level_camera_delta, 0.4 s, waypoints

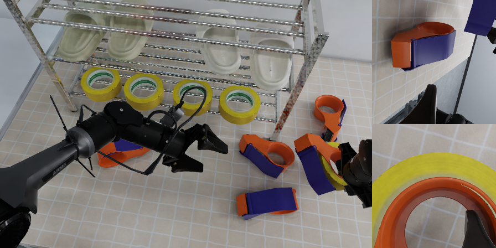R 393 664 266, 21 97 15, 15 12 -98, 32. L 52 570 284, 86 50 -12, 51 -86 7, 85. Camera 768, 0 84 55, 100 0 0

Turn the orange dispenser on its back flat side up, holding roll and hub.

R561531506496502473468 L518546486544535512501
